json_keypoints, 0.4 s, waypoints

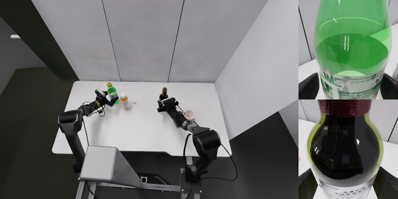R 424 -129 155, 83 40 -39, 43 -90 -1, 61. L 487 231 110, 73 -62 -29, -64 -77 1, 77. Camera -103 -50 1068, 50 1 -86, 3 -100 0
{"right": {"points": [324.5, -177.2, 202.0, 406.8, -92.9, 155.6, 441.3, -165.9, 154.4]}, "left": {"points": [399.2, 304.8, 144.5, 456.1, 193.6, 110.3, 518.2, 268.2, 109.0]}}

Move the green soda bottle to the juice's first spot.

{"right": {"points": [377.0, -147.5, 222.4, 473.6, -80.9, 190.5, 490.2, -116.7, 190.5]}, "left": {"points": [397.0, 305.7, 145.0, 453.0, 194.4, 109.2, 515.8, 269.7, 107.8]}}
